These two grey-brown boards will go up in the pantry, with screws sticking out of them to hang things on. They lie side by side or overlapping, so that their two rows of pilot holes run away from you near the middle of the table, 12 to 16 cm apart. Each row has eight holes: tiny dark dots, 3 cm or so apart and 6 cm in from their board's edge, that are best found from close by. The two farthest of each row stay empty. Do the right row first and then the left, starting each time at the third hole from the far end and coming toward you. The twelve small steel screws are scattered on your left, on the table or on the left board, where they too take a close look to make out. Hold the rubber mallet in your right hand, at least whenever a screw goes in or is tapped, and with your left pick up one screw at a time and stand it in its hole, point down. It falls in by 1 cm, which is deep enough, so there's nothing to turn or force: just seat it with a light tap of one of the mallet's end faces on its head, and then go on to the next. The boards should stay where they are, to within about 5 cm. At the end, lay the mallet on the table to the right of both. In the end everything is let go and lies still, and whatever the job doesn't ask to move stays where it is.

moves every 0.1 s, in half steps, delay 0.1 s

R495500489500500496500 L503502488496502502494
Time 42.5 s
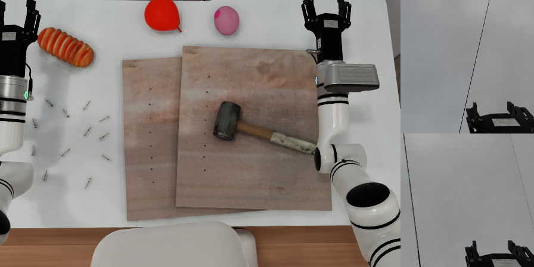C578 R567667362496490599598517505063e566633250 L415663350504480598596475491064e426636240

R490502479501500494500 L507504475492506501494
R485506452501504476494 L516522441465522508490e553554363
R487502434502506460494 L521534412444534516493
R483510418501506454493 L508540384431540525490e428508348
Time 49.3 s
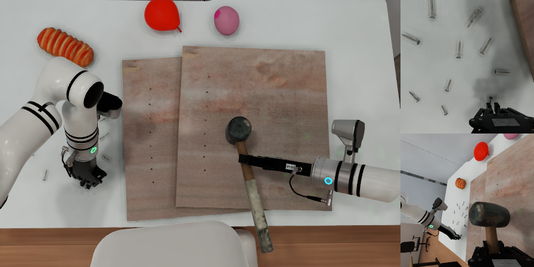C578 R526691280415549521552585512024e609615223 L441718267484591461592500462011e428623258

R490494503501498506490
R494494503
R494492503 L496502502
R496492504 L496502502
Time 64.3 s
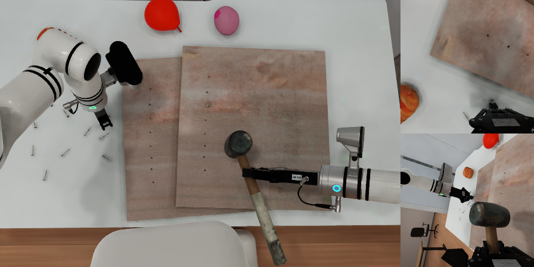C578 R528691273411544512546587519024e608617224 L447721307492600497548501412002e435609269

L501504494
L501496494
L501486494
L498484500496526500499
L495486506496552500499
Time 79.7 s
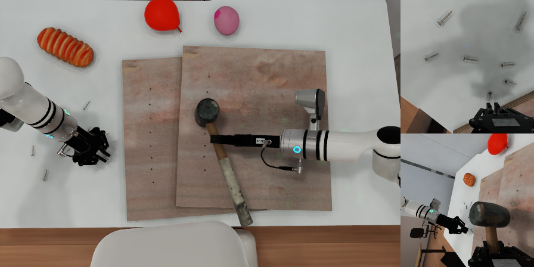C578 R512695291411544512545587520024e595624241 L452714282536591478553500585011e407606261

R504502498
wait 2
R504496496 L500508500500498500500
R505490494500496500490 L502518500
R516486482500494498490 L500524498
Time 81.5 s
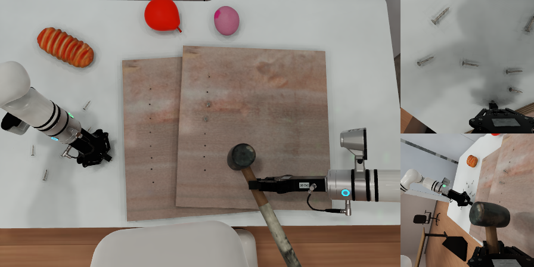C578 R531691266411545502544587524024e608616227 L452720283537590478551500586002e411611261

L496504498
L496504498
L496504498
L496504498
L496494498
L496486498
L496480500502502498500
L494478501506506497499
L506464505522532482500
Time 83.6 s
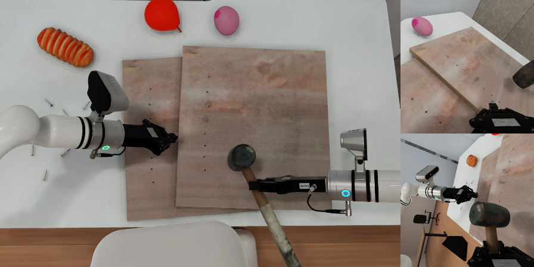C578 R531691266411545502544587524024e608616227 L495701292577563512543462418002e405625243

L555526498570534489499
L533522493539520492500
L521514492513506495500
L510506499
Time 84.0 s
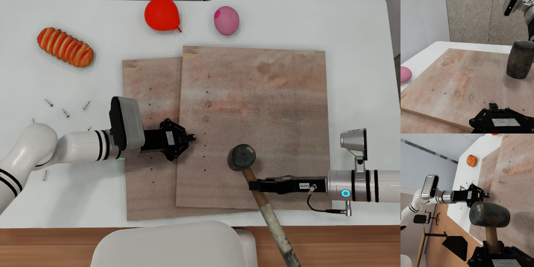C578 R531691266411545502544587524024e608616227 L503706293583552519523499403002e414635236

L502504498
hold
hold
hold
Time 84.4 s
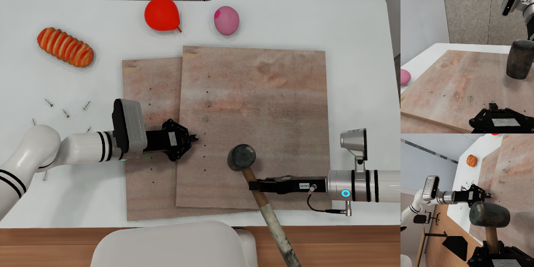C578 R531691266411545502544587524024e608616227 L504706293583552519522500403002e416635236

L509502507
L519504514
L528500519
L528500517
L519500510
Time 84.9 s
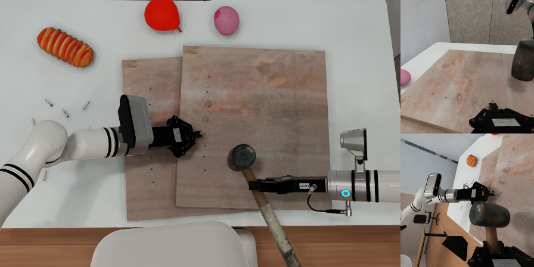C578 R531691266411545502544587524024e608616227 L507707296583552519523500403002e419635239

L510502503
L502506500
L502506498
hold
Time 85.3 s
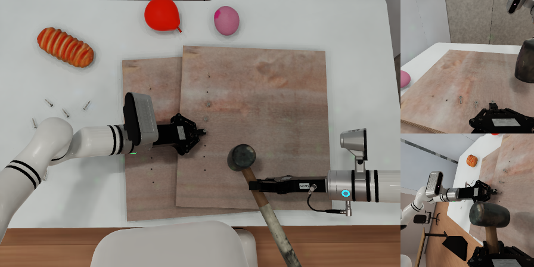C578 R531691266411545502544587524024e608616227 L509708297583552520523500403002e421635240

Le499494510
Le497494510
L497500506
hold
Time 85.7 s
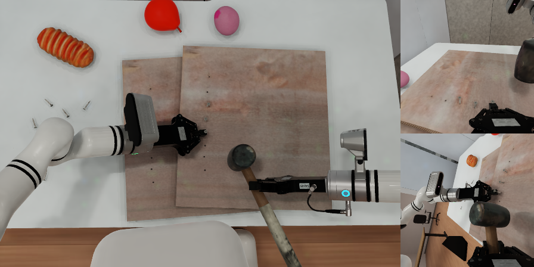C578 R531691266411545502544587524024e608616227 L509708297583552520523500403002e421635241

L502500496
hold
hold
hold
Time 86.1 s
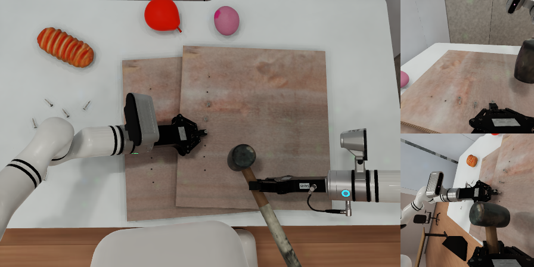C578 R531691266411545502544587524024e608616227 L509708297583552519522500403002e421635241

hold
hold
L498502500
L500504500
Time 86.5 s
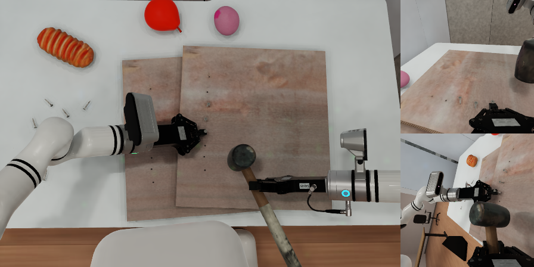C578 R531691266411545502544587524024e608616227 L509708297583552519523500403002e421635241

L500506500
L504506498
L504508498
L502510496
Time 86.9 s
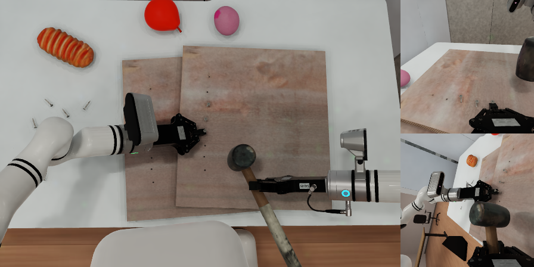C578 R531691266411545502544587524024e608616227 L509709297583552520523500403002e422635241

L500504498
hold
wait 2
L500500498500500500517
L500498498500500500517
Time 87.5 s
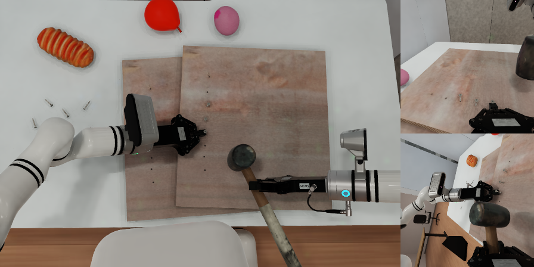C578 R531691266411545502544587524024e608616227 L509710297583552519523500403003e423635242

L494496499500500500513
L486496499
L472484495
L461474492
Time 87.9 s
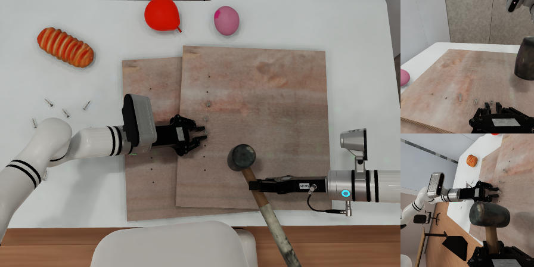C578 R531691266411545502544587524024e608616227 L508708296584551519522500403017e421635241

L460482498502500504500
L470494501503500506500
L461492508514504520500
L444488512523508533500
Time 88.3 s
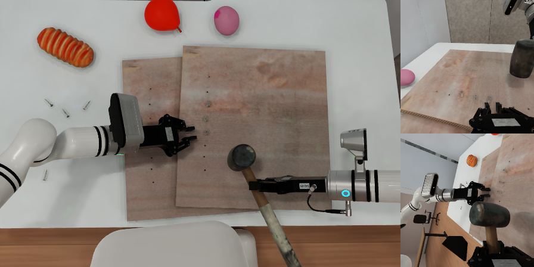C578 R531691266411545502544587524024e608616227 L502705296582554520522503402017e412631240

L411484523533514546500e414412537
L390486529536516554500e419380562
L373486541538520556500
L371484545536526556500
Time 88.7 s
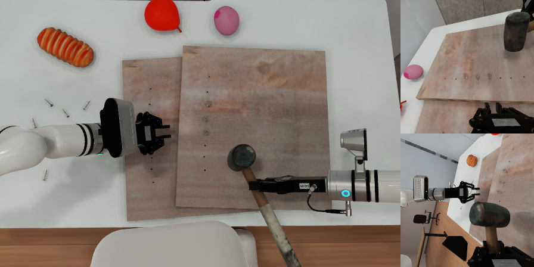C578 R531691266411545502544587524024e608616227 L484704297563574525508526404017e398616246

R487502511 L365492540530528557500e480408536
R476502522 L367496536526530559500e486436521
R456500540 L368504532520530560493
R444502550 L376508529516528558493
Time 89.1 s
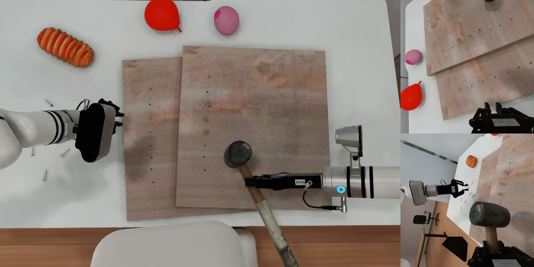C578 R528691269411545502544587523024e607617229 L457704304535589531475541412016e394599253

R442504550 L385514526512530560495
R447504545 L395516523508530559500
R456508536 L415520521504532559500e535520526
R462508532 L432524519500532556500e548538525
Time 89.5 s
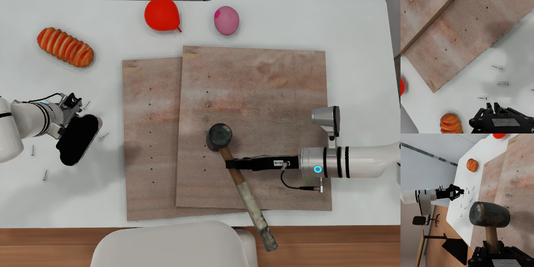C578 R519692278411545502544587523024e602620236 L433707309501594534442528424010e398596258

R472512521 L459530506495526550500
R478512516 L476528503493522544500
R485510508 L502518504495516526500
R490506503 L508512503497508510500e517538494
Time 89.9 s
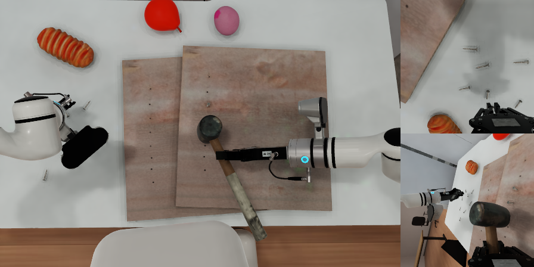C578 R514695282411545503544586524024e597622240 L423713311475591533424503435010e408602263

R494502501 L504506500e499530486
R496500502 L495508489
R496498502 L499504494
R496498502
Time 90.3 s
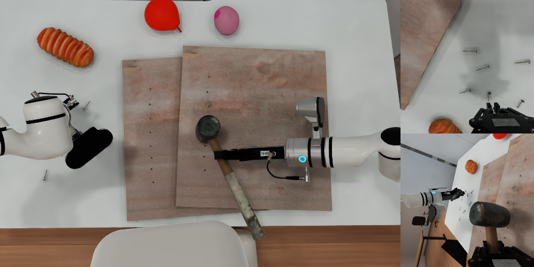C578 R514696282411545502544587524024e596623241 L423714311473591533422500437010e409606262

R496498502
R496498502
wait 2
R500504500
R502510500500500496490
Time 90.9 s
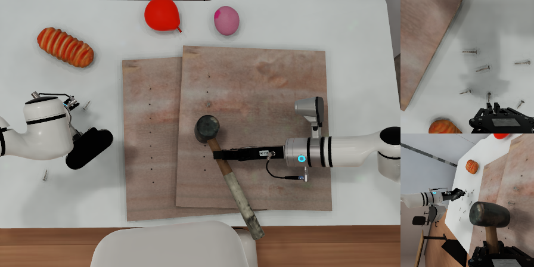C578 R513696282411545502544587524024e596623241 L424714311474591533422500437010e409606262

R502512500
R504514500500500496490
R504516500500502496490
R500500500500500500490
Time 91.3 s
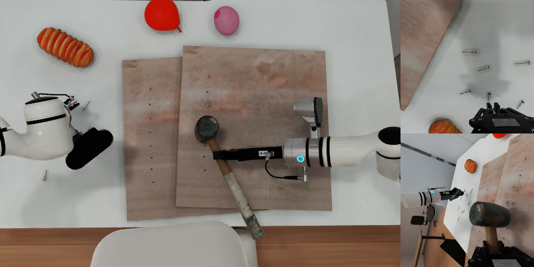C578 R513697283411546502545586524024e595623242 L424714311474591533422500437010e409606262

R500500500
hold
hold
R502490500500500502490
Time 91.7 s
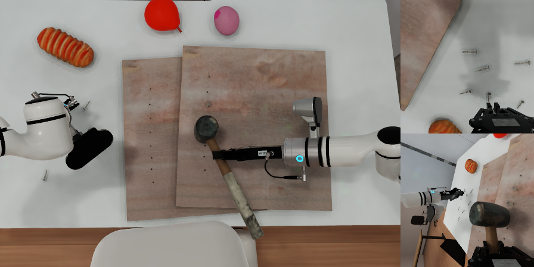C578 R513697283411546502545586524024e595623242 L424714311474591533422500437010e409606262

R504478500499500506490
R504482500
R504496500
hold
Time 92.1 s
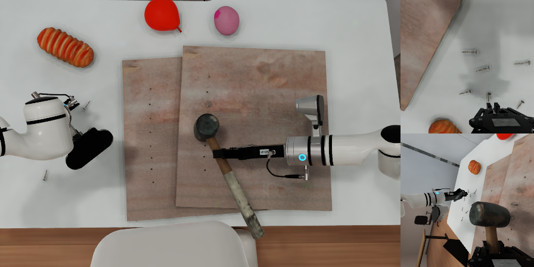C578 R513694283410543502542587525024e596623242 L424714311474591533422500437010e409607262

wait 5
R504492496 L500508502
R507484491500498498490 L500518504
R527482471 L502522502500498500500
R545486453500496498490 L504522500e507532487
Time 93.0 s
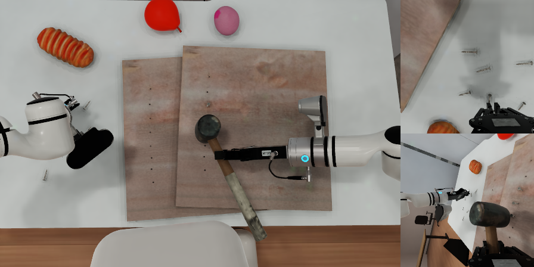C578 R514692281410543501542587525024e598621239 L423716311473591533423500436010e410608262

R568496431500496496490 L504520500e504532482
R577498418 L499520494
R573504421498496498490 L500512496
R563506434 L502506498
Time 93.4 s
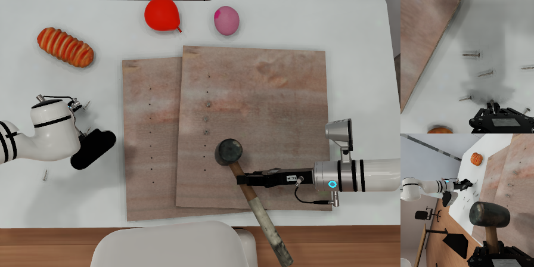C578 R526690267410544499542587527024e606617230 L424719311473590533423500436009e411612260

R534502465 L502508496500500500493
R513502487 L500508496500500500493
L501506494
L501506494e497510492
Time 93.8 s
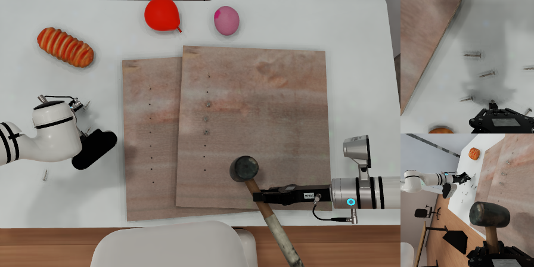C578 R533691261411545498543586526024e609615226 L424720312473590534423500436002e412613260

L501506494e497510492
L501506494
L501506494
L501506494
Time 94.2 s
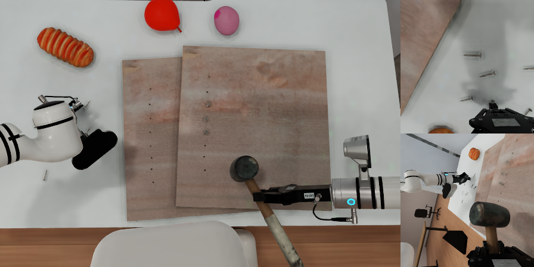C578 R533691261411545498543586526024e609615226 L424720312472590534423500436002e411614259

L501506494
L501506494
L501496494
L501488494
L498482498498498498500
L496480504500498496500
L506472501504492484500
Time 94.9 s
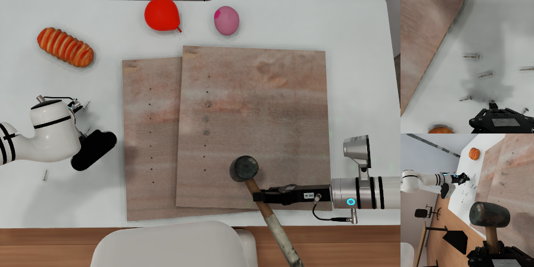C578 R533691261411545498543587526024e609615226 L424718311474591532423501436002e409612259

L515464496505486472500
L531456489506478458500
L544452483505472450500
L565458473502472448500
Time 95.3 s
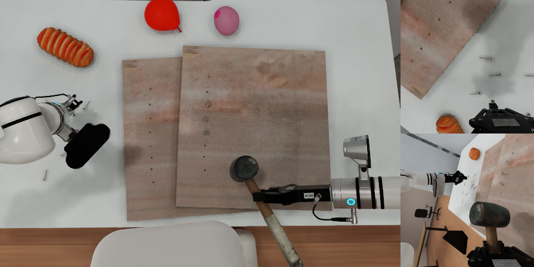C578 R533691261411545498543587526024e609615226 L432710309492594534434521428002e400608254

L576466468497472449500
L599474460494474447499
L607478459492474447500
L617486456488474446500
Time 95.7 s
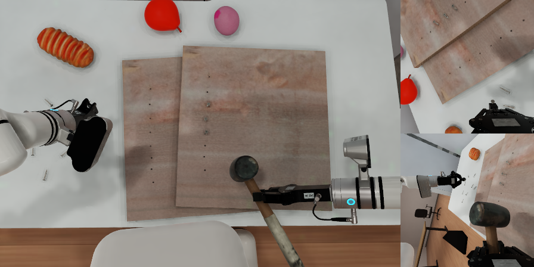C578 R533691261411545498543587526024e609615226 L450703303521592533461539417002e392609245

L623492457485474448500
L625496457481476448500
L627498457480478446500e521544476
L616504464475478447500e524538484
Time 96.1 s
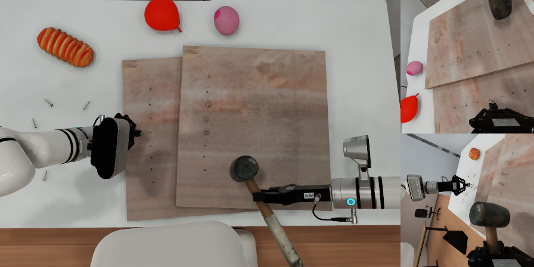C578 R533691261411545498543587526024e609615226 L475701294549582530492538408002e394618239

L610508465473480449500
L597512476471482449499
L587516479467482448500
L561516490466482456500
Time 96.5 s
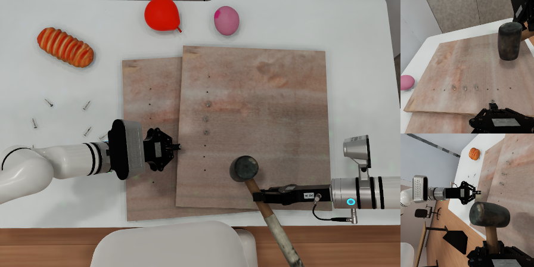C578 R533691261411545498543587526024e609615226 L496703288572565523513520403002e401626235

L550514485470488463500
L531510491482494478500
L521506496491496489500
L508500501
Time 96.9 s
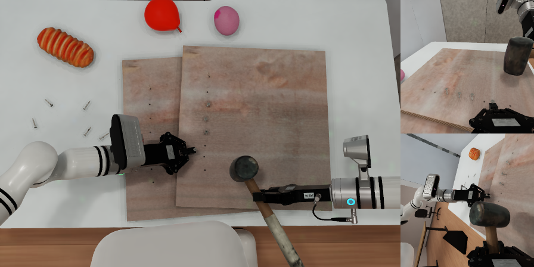C578 R533691261411545498543587526024e609615226 L503706286583553519522501402002e411635231

hold
hold
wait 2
L509500511
L518502518
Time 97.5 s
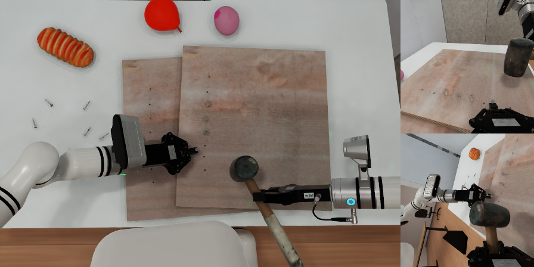C578 R533691261411545498543587526024e609615226 L504707286583552519523500403002e412636231

L526502521
L528502521
L517502512
L508502505
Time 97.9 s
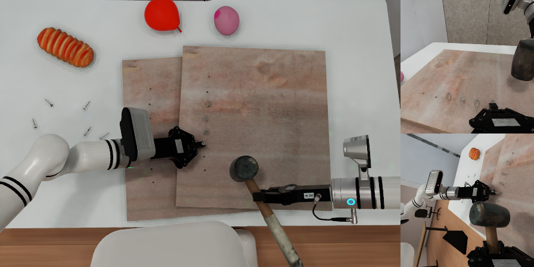C578 R533691261411545498543587526024e609615226 L508707290583552519523500403002e416636235

L500506502
L502506500
L502504500
hold
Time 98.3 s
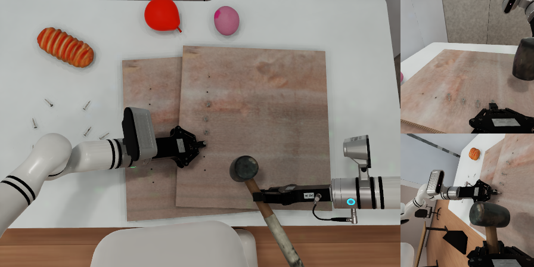C578 R533691261411545498543587526024e609615226 L509708290583552519523500403002e417637235

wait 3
L502500500
L502502500
L502504500
L502506500
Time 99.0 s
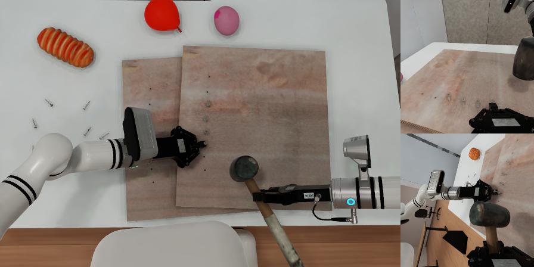C578 R533691261411545498543587526024e609615226 L509709290583552519523500403002e418637235

L502506500
L500506500
hold
hold
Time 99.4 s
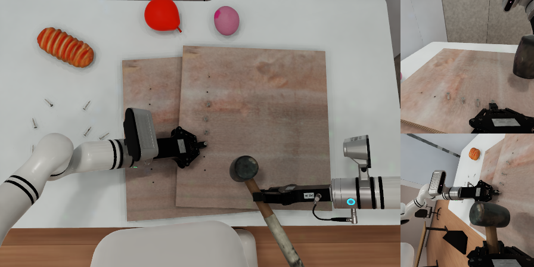C578 R533691261411545498543587526024e609615226 L509710290584552519522500403002e419637235

hold
hold
L500500500500500500516
L498498500500500500517
L494496499500500500513
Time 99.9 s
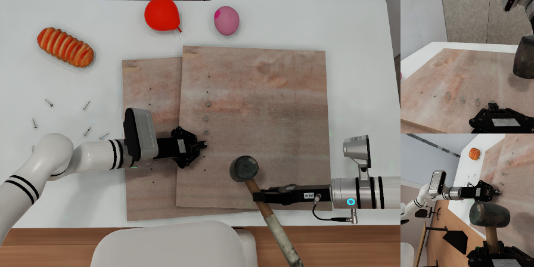C578 R533691261411545498543587526024e609615226 L509710290584551519522500403010e419637235

L486498497
L471488493
L459476488
L465484492
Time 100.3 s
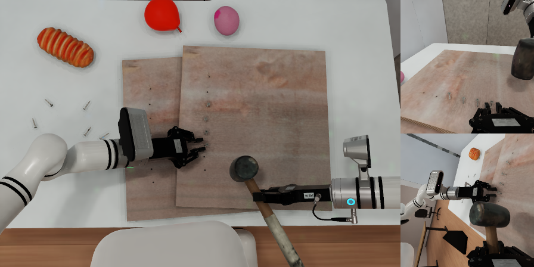C578 R533691261411545498543587526024e609615226 L506707290584551519523500403017e416636234

L478498496e478488502
L484496498499500510500e471480509
L479490506498496516500
L463488510490488517500
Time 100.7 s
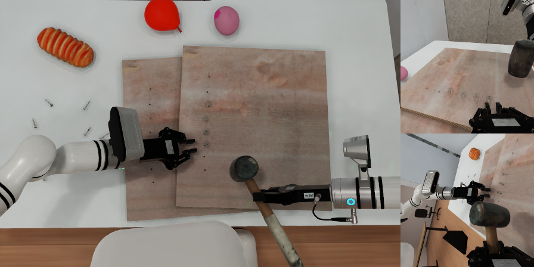C578 R533691261411545498543587526024e609615226 L502705289582555519524499403017e409632234

L451490509478478518500
L438492514460458514500
L434490517445442508500
L427492520439432506500e471384585
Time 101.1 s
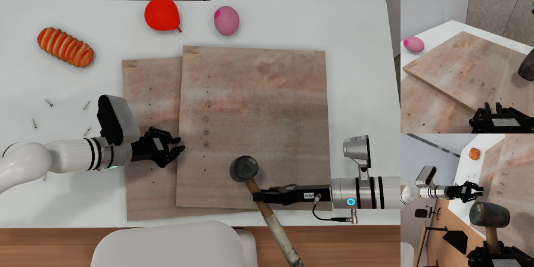C578 R533691261411545498543587526024e609615226 L493703289571567522548476416017e400620242

L427492522437426503500e495366602
L424490530441420504500
L428488537447416502500
L434488533448420497493
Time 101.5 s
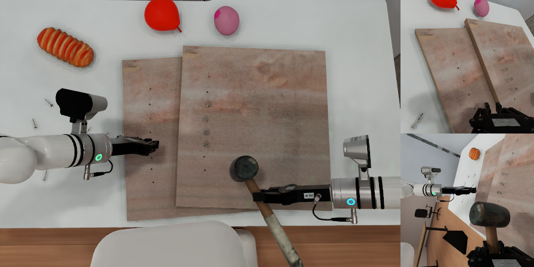C578 R533691261411545498543587526024e609615226 L479704291558579523581447476017e399599258

L459500512468452501493
L484502500497486508500
L472502501483460508500
R487500511 L447508504463420506500e447582414
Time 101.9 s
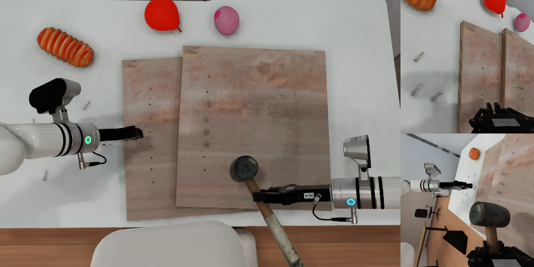C578 R533691261411545498543587526024e608615226 L472703294552583523582445515010e398594259

R474500519 L424512512453396507500e444598402
R454500535 L391530519449376505500e456592407
R443504544 L384538516450374499500e473564429
R441504546 L428536494459398484500
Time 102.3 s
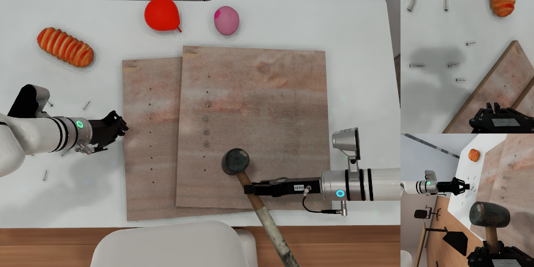C578 R527691266411545498543587526024e607617229 L460704297537589526548458577010e392605247

R447506541 L458528494464408476500
R456510532 L462530494463408474500
R463510528 L472528495463408472500
R474514519 L485526492468420477500
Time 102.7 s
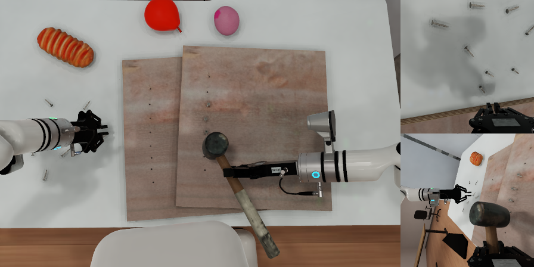C578 R517693273411545498543587526024e602620236 L451710298534590526478480596010e391613239

R480514516 L493524491474432481500
R487512507 L499516494483460488500
R492508501 L499512494492484495500
R498504500 L500506498496494498500
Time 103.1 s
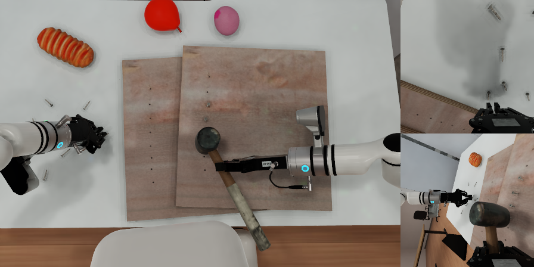C578 R514695276411545498543586526024e598622239 L449713297534590526441499581010e392618236

L500504498
hold
hold
hold
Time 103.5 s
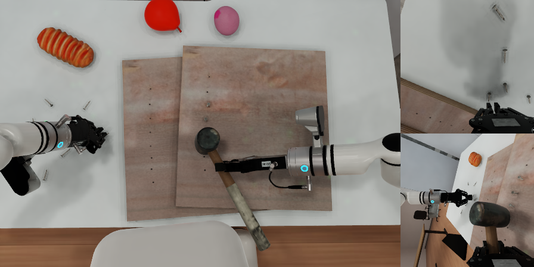C578 R514696276411545498543587526024e598623239 L449714297534590526439500580010e393618236

R500504500
R502510498502500498490
R502512498500500496490
R502516498500502496490
R504516500500502496490
